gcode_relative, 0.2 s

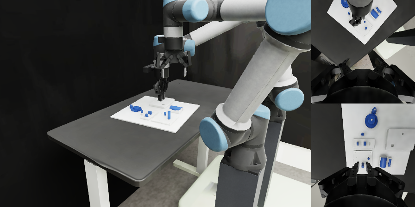R 464 138 131, -1 0 -100, 14 -99 0, 24. L 326 254 288, -4 1 -100, -67 -74 2, 85. Camera -154 1055 527, 54 -76 -37, -81 -58 0

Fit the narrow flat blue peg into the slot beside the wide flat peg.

T1 G91 G1 X0.4 Y-0.2 Z0.2 A0.0 B0.0 C0.0 S23.6
